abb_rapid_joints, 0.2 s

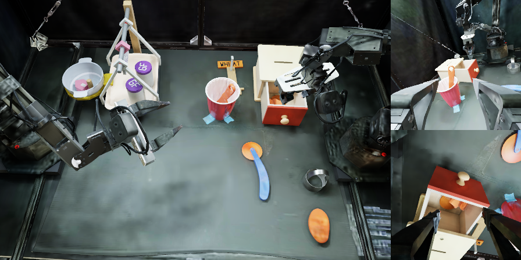R joints -19 -25 41 -4 70 -128, 89 -256 149, 8 3 -100, -35 94 0, 55. L joints -34 0 45 -73 -73 62, -33 61 228, 52 -85 -3, -81 -48 -33, 54. Camera -427 -3 812, 52 1 -85, 3 -100 0
T_ROB_R: MoveAbsJ [-19.1,-25.0,41.3,-3.6,69.7,-127.5], vmax, fine, tool0;
T_ROB_R: g_MoveTo 55.0;
T_ROB_L: MoveAbsJ [-34.2,0.2,44.8,-73.5,-73.2,62.1], vmax, fine, tool0;
T_ROB_L: g_MoveTo 53.9;

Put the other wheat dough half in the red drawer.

T_ROB_R: MoveAbsJ [-10.9,-26.6,42.5,-3.8,71.3,-118.2], vmax, fine, tool0;
T_ROB_R: g_MoveTo 55.8;
T_ROB_L: g_MoveTo 54.1;
